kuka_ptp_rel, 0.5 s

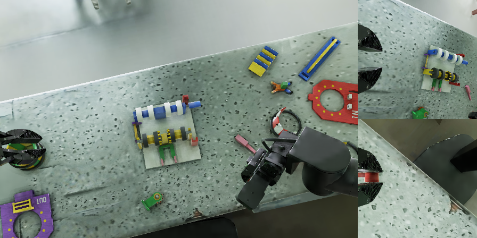R joints -72 -83 97 -142 12 16 71, 243 -239 63, -9 10 -99, 72 69 0, 16. L joints -101 90 -97 -119 43 34 -61, 401 301 212, 14 -56 -82, -97 -25 0, 26. Camera 148 -13 1018, 31 -5 -95, -17 -99 0

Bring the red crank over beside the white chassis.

R: PTP_REL {A1 -1.23, A2 11.93, A3 0.63, A4 4.29, A5 3.94, A6 -10.86, A7 4.41}
R: GRIP(0.0)
L: GRIP(27.2)
